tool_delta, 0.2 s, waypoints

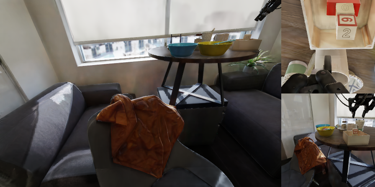R 714 -26 811, -43 88 21, -42 1 -91, 50. Camera 147, -3 48 88, 100 6 0

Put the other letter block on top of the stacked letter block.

R502501499499500502499
